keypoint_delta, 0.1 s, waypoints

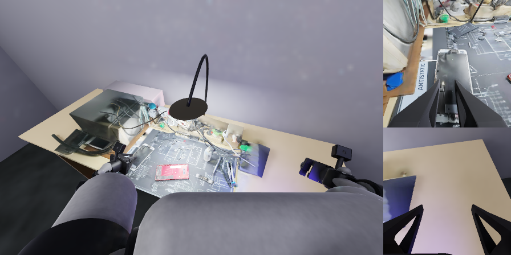R 494 500 249, 34 71 61, 87 1 -50, 89. L -297 607 373, 38 52 76, 89 0 -45, 27. Base. Camera 632, 0 72 69, 100 -1 0

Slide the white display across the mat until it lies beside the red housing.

R500501500503499497496500502 L502511497504500498496499502 B500500500
